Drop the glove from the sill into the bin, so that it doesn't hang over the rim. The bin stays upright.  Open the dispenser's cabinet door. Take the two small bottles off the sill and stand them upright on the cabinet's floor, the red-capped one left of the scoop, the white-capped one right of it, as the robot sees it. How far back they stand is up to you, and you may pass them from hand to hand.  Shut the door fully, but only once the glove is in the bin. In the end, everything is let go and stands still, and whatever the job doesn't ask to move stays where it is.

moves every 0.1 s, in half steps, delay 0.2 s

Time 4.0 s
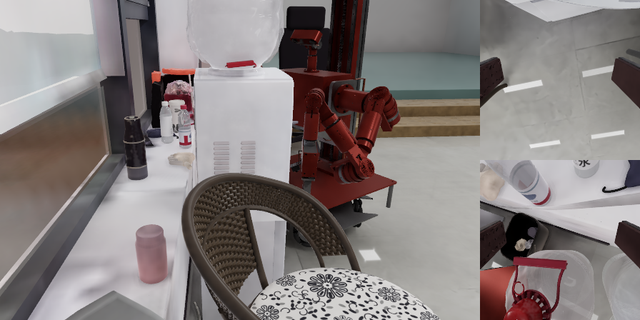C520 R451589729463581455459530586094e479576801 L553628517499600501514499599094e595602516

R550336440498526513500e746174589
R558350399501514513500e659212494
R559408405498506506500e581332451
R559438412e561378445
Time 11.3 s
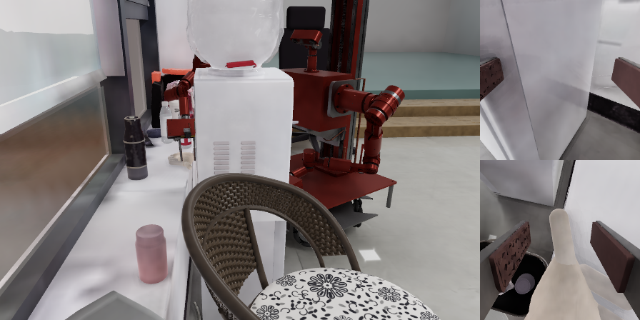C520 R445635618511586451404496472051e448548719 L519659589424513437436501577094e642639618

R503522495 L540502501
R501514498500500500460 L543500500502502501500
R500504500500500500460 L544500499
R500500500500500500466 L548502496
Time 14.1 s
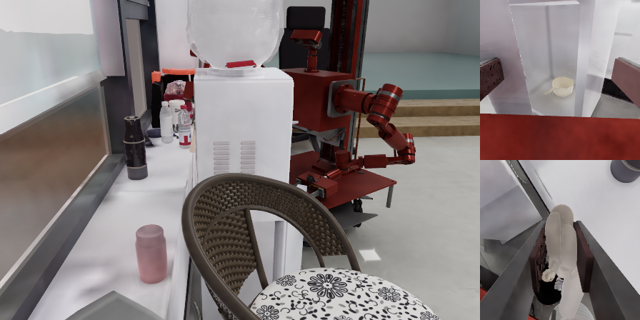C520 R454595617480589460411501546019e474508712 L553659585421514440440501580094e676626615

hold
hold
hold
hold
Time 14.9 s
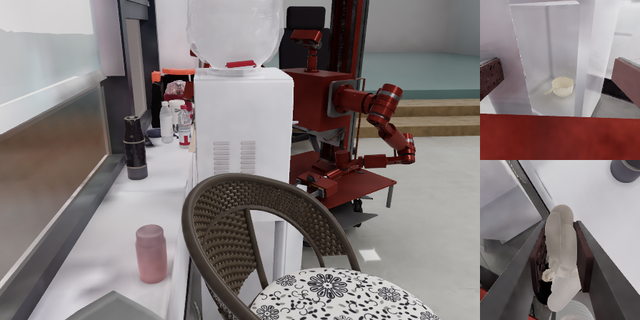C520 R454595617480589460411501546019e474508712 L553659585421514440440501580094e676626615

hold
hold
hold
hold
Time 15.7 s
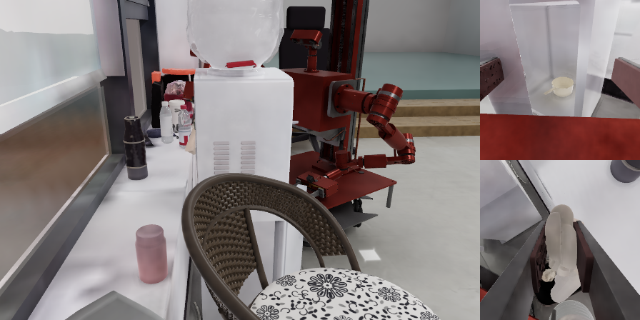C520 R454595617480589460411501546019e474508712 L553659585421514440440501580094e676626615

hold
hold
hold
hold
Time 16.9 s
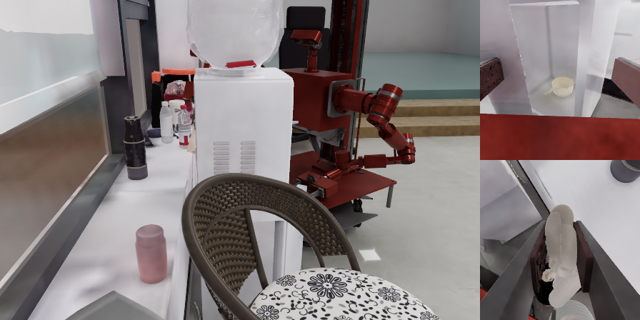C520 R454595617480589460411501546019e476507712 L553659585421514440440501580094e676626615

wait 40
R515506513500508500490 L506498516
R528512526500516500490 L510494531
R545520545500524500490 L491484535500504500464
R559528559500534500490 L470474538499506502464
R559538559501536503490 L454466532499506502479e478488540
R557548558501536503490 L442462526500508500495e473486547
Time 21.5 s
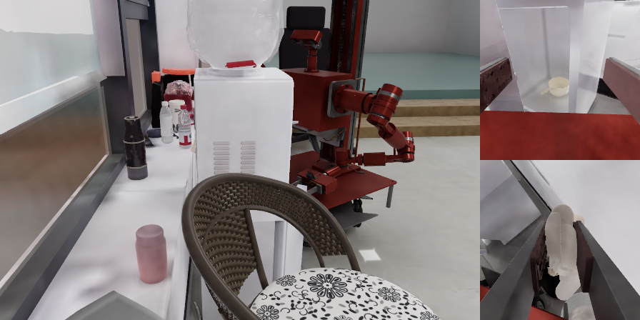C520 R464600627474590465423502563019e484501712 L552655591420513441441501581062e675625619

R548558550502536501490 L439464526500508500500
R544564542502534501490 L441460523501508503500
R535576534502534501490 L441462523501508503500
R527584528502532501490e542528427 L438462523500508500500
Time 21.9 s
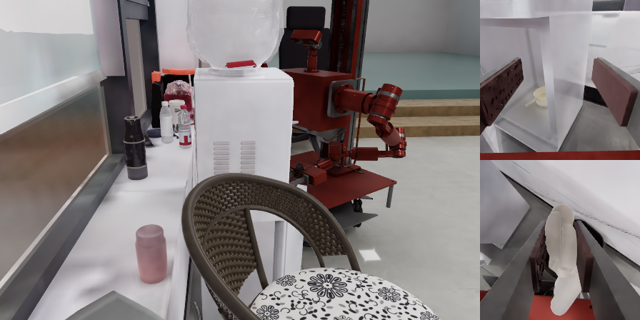C520 R475612637465590474443501582019e500497704 L539648598416512447447501585059e668623627

R518588520502528501490e492546430 L451468520500506500500
R513592513502524501490 L464476514502504501500
R507598507502520501490 L481488507e489512495
R505604503500518500490e403606439 L494498501e498518482
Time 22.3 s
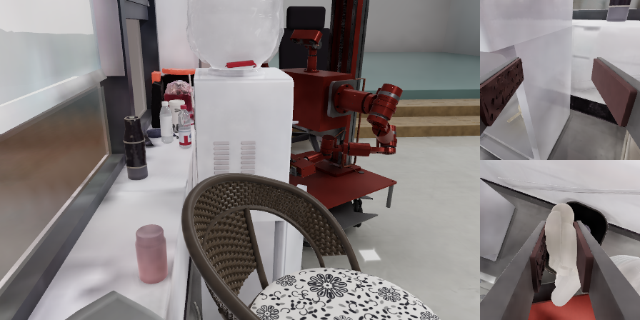C520 R478631642459590484465501594019e502506690 L528641602414512451451501587059e662622632

R502610501501518498490e409622446
R497616501501516498490
R487618501501512498490
R473616501502506501490e448622477 Le500512486
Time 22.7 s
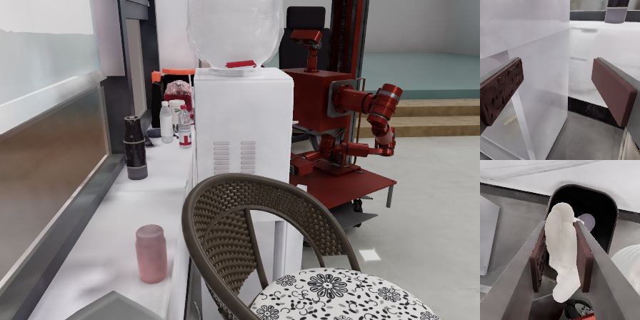C520 R478654642457590490478501598019e486529678 L527640602414512451451501587059e660624631

R460616499501504498490e448620491 Le500514483
R451610498
R445602499
R439592497e456600526
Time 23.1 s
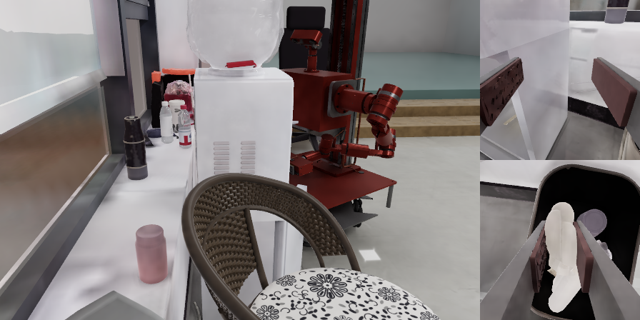C520 R468677640456589491481500598019e476553675 L527640602414512451451501587059e660625630

R452568499e459584532
R466548504 Le500512486
R484524502500502500522 Le500512486
R496506499500502500522
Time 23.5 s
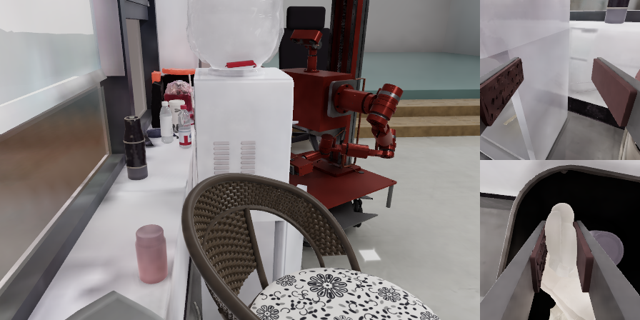C520 R458693641457590492482500598019e469568679 L527640601414512451450501587059e660626629

R500500500500500500514
hold
hold
hold
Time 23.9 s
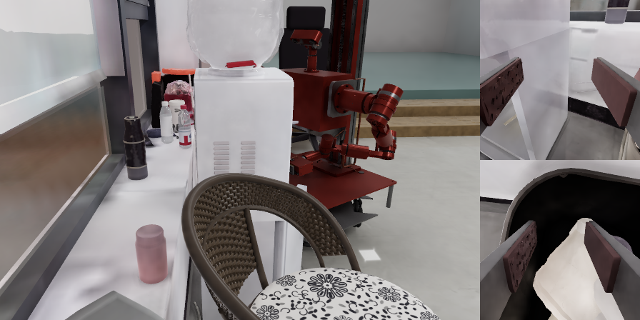C520 R458694641457590492482500598040e469570679 L527640601414512451450500587059e660627628

hold
hold
R500478500500500500540
R502458501500500500540
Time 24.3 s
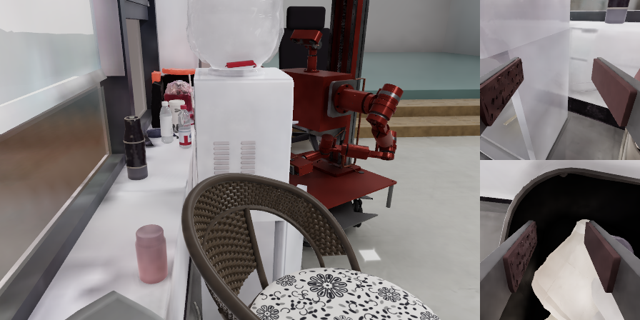C520 R458694641457590492482500598040e468568680 L527640601414512451450500587059e660627628

R507424504499500502534e477454523
R510396507499502502514e474434531
R515378513499504502500
R524372518499504504500
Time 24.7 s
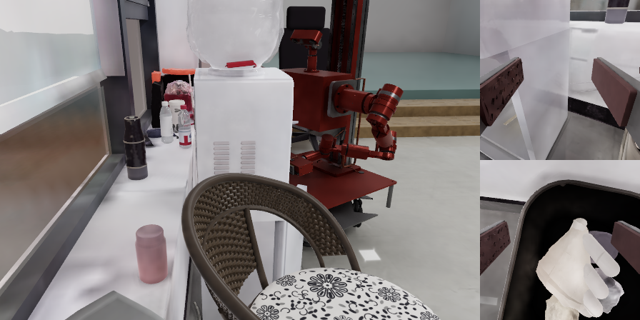C520 R460679641457590492482500598090e467558682 L527640601414512451450501587059e660627628

R525370524499508509500
R527374528498512511500e515416520 Le500508490
R515374539499520519500e525426512 Le501508488
R503374546499528526500
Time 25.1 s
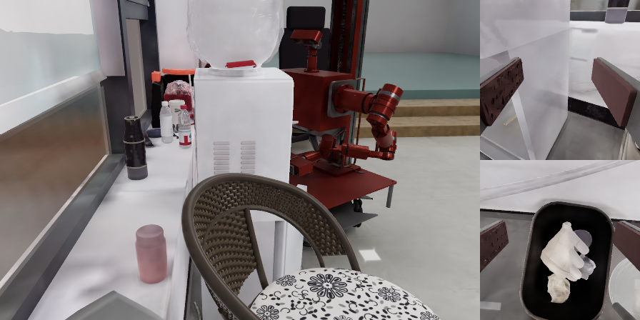C520 R466652647452587494488500599090e470539685 L527640601414512451450501587059e660627628

R481382560505540539500
R466394569506550548500
R455408578510552553500e540508462
R446420580516550552500e517536464
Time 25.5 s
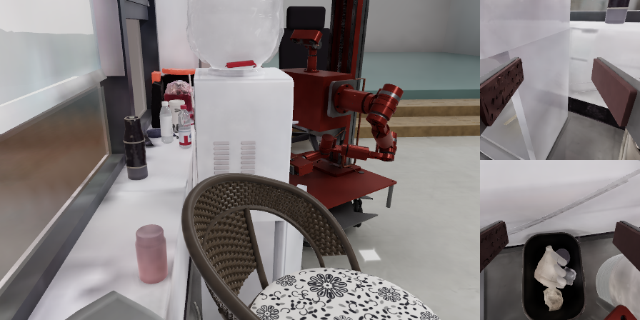C520 R463626660431571514519499598090e478529683 L527640601414512451450501587059e660628627

R453442570518542541500
R460454560517536536500
R474470543512524525500
R481480528509516516500e470540501
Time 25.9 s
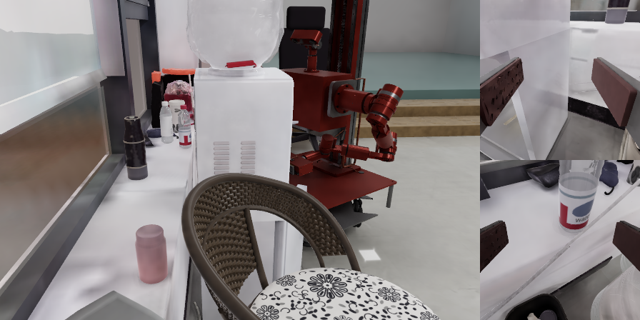C520 R452612675422542546551500586090e482533678 L527640601414512451450500587059e660628627

R490490515506508506500e469532506
R498500506
hold
hold
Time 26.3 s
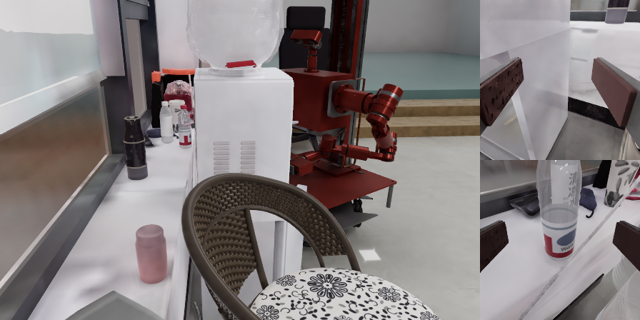C520 R450609679423534554557500582090e479538677 L527640601414512451450500587059e660628627

hold
R484506509
R470510519
R454516529
R441520537e438526542
R445518535e437532547
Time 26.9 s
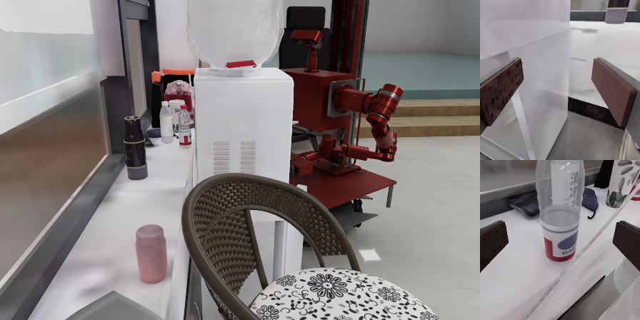C520 R444611682423534553557500582090e475539680 L527640601414512451450500587059e660628627

R453520531
R458518530
R462516527
R467514524e470518530
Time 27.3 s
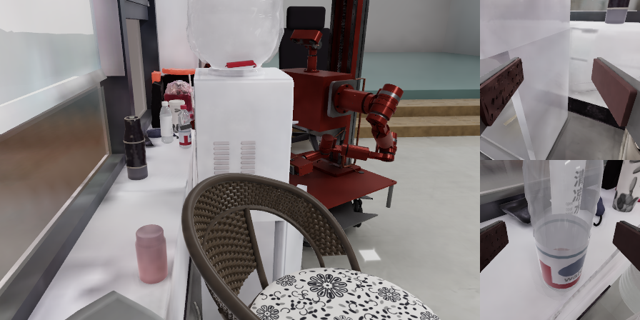C520 R433615689423534554557500582090e466543688 L527640601414512451450500587059e660628627

R471514521e470522530
R485508512500500500460
R498502503500500500460
R500500500500500500469
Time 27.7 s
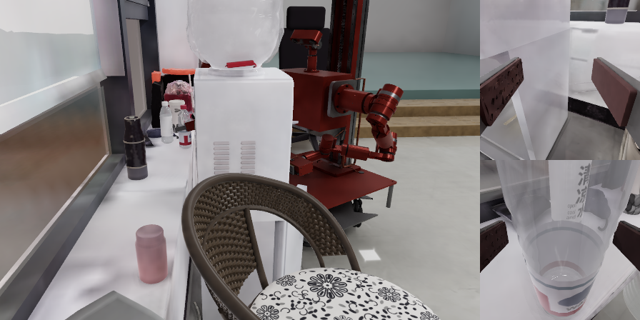C520 R427618694423534554557500582074e461545692 L527640601414512451450500587059e660628627

R500500500500500500483
R500500500500500500484
R500500500500500500484
hold
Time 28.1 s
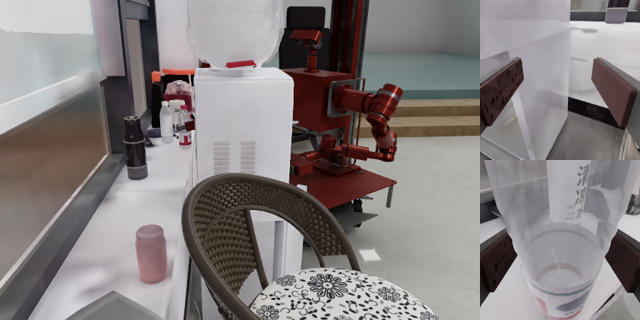C520 R427618694423534554557500582060e461544692 L527640601414512451450500587059e660628627

hold
R503482492499496502490
R508462484498492503490
R520456456494480506490
R532460432493466507490
R547476406489452509490e527500467
R557488384485442512490e528518459
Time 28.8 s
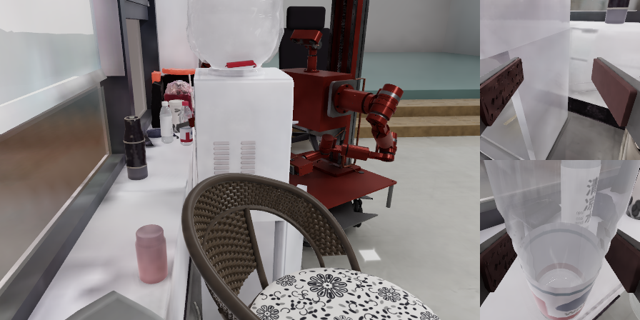C520 R432610685415533540544504590060e465541690 L527640601414512451450500587059e660628627

R562508380486438507490
R566518378487436505490
R566526381485436504490
R567530383486434503490e516540472
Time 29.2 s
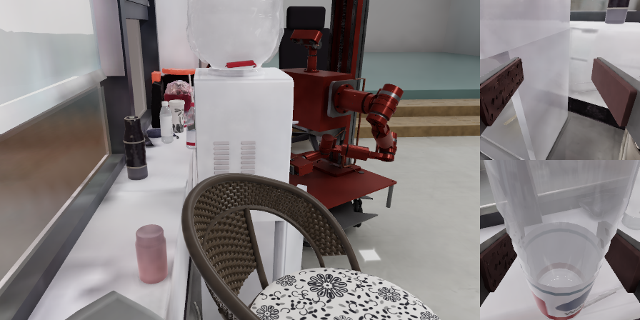C520 R444611659405529494499517599060e471543682 L527640601414512451450500587059e660628627

R566536392490438500490e501546484
R562542402491442499490
R568550403494438498490
R574554405496436499490
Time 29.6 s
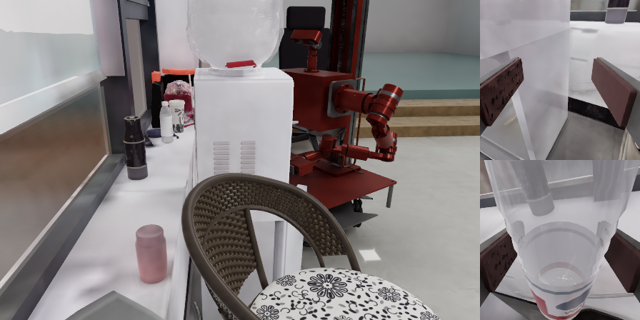C520 R458619636418526449454525585060e475550676 L527640601414512451450500587059e660628627

R578562413499436502490e481544504
R584570415503432502490e468550515
R586576426505434503490
R585580435506436509490
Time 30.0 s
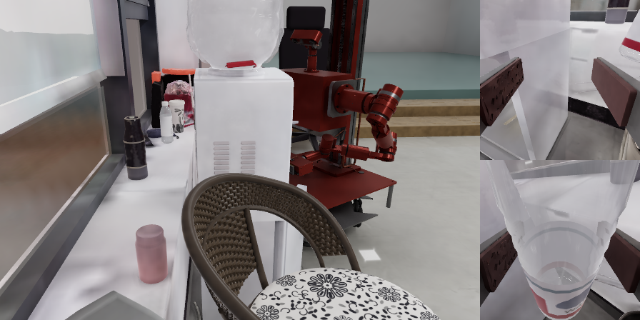C520 R476632616454526415419525552060e475557674 L527640601414512451450500587059e660628627

R590584442507436512490e486548507
R598588448507436514490e481552514
R596588458506440516490
R595588463507440519490
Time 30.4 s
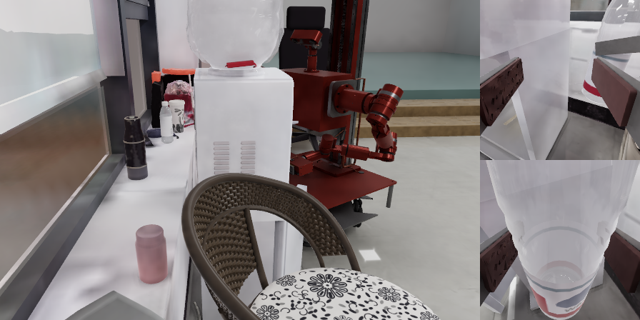C520 R495650602496529404402516508060e473566675 L527640601414512451450500587059e660628627

R585576471505448518490e501550503
R572566479503458517490e491552513
R552548487502470511490
R533530491500480507490
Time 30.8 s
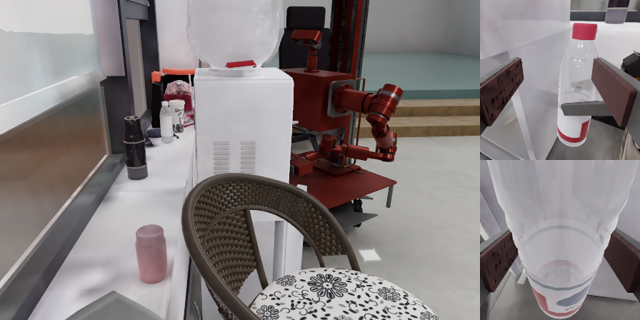C520 R513667596529534410405503470060e474575675 L527640601414512451450500587059e660628627

R515514496501490503490e493516510
R506504499e489508512
hold
hold
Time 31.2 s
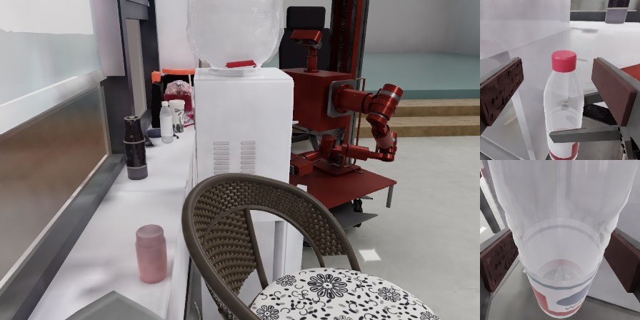C520 R518671595536535414408501462060e474580676 L527640601414512451450500587059e660628627

hold
hold
hold
hold
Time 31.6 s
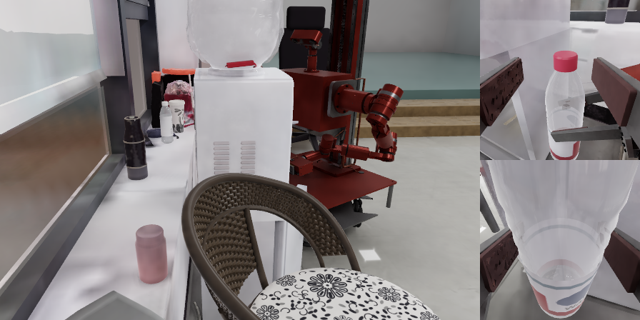C520 R517671595536535413408501462060e473580676 L527640601414512451450500587059e659628627

hold
L482504495
L463508490
L452510485
L450510481
L456506480e459526482
L465504481e463530473
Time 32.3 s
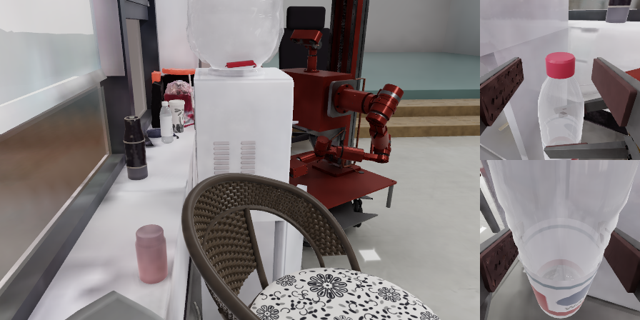C520 R517671595536535414408501462060e473580676 L518642598414512451451501587059e653631627

L479500488499502502460
L495500497500500500460
L500500500500500500467
L499500502500500500480
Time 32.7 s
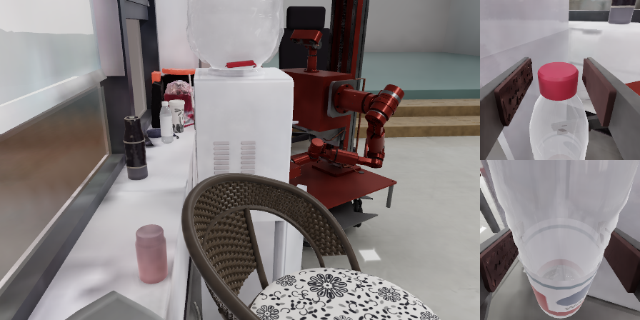C520 R517671595536535414408501462060e473580676 L513642596414511451451500587030e647634624

L500500500500500500480
L500500500500500500480
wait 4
R502500501500500500530
R500500500500500500530
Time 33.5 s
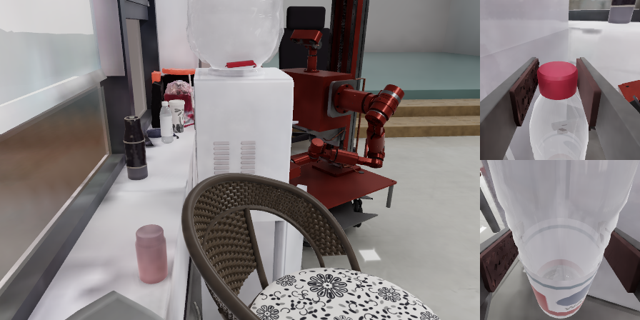C520 R517671595536535414408500462060e473580676 L514642596414511451451500587030e647634624

R500500500500500500518
hold
hold
hold
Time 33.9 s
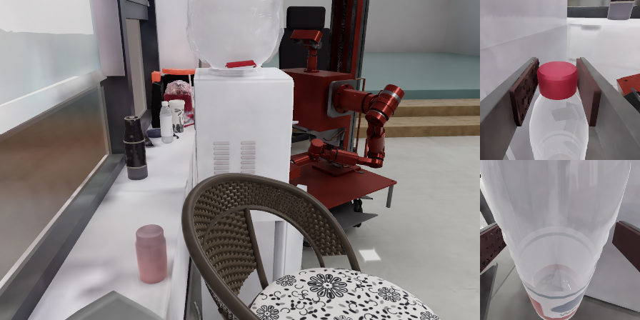C520 R517671594536535413408500462090e472579677 L514644597414512451451501587030e647634624

R492492519
R484482538
R466464554500502500500e447468546 Le496514478
R452450564500504500500e432456565 Le495518472
R435438557503516499500
R428436546504524501500
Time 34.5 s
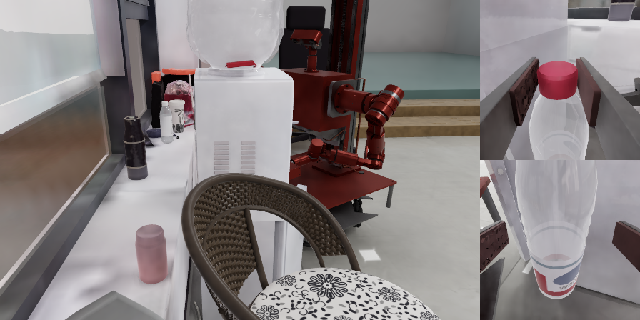C520 R511663605535535413407500463090e465573683 L514643596414512451451500587030e647635622

R414440531507536500500e465436549 L517512492498494499490
R409448523509546497500e476442542 L533522484497490498490e510510478
R407458524512554493500 L546530475495484497490e513508480
R412462520511556495500 L553536468495480497490
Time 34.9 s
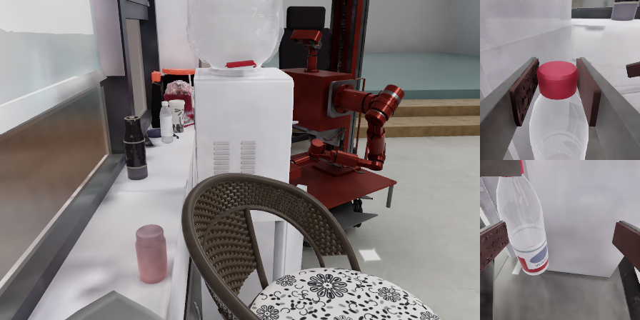C520 R494651614512540409401503489090e458560692 L517645594416512447447502585030e648636621

R416466525508560496500 L551536460495480497490
R417468531505562496500 L547534455494478498490
R408468544505568496500e504496498 L539528449493476500490
R405466554503574495500e503500499 L531522446493476500490
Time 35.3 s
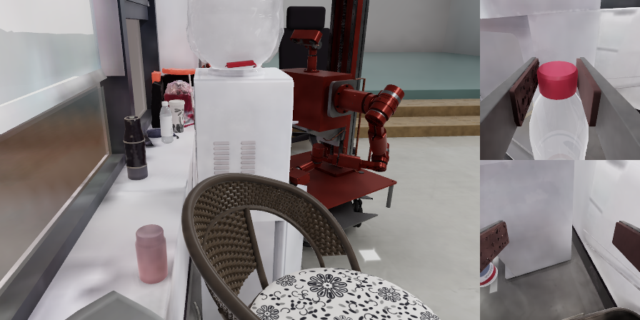C520 R474643619472545415406506534090e459553692 L528653587425511435435506576030e649636619

R405462573501578498500 L524514446493472503490
R407460587502578501500 L516508448495468504490
R416458600501576503500 L509502458495474504490
R424456605499574504500 L506500470498480503490e456516480
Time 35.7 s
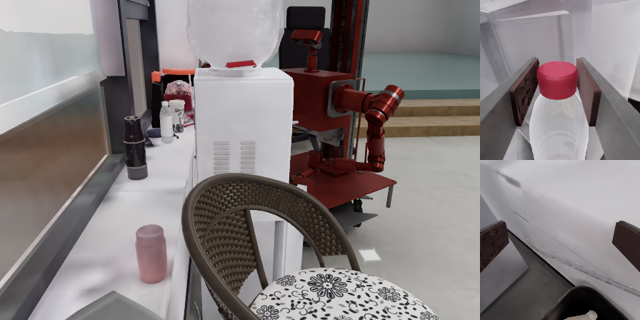C520 R454635635431547445440506580090e460553691 L533657576440508421421508561030e644637619

R432456611501570506500 L504500476499482502490e456518475
R438456617503566507500 L502496479498482503490
R444454619503564507500e492482516 L505496479499482504490
R450454621504562508500e490478522 L503496478501484506490
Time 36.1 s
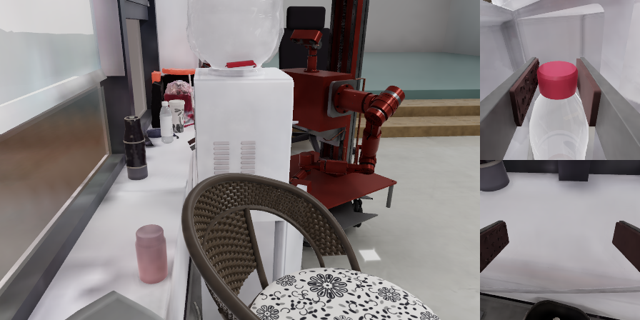C520 R439625658411543488488504599090e459553693 L535657571452505413413507549030e634640617

R454454621506560509500 L503496478501482506490
R459454622506558506500 L503496478501482506490
R466460607507550504500 L505492472503476509490
R472466592507542504500 L506488466506470516490
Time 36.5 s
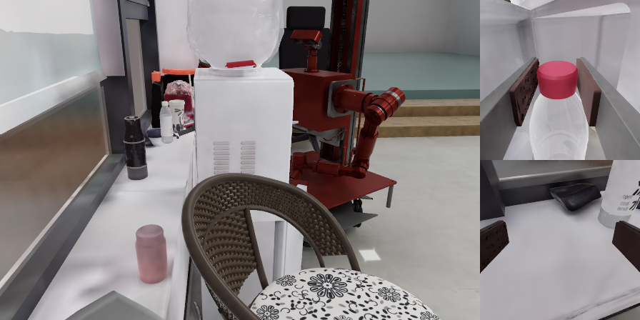C520 R429615685413538531534501594090e456550699 L535657567463505407407504538030e623642611

R480476566502530504500 L507488468507474519490
R487484544501520503500 L506488473507478519490
R494492520502510501500 L511488476509478530490
R498498506 L514486476511476541490
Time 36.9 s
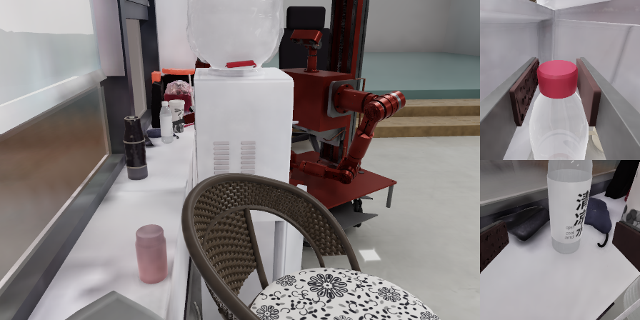C520 R424610699422535552555500583090e453549705 L536655561480508402402489519030e608642602

L514488483511478548490
L515490488509480552490
L514492493509482552490
L515494496507484553490
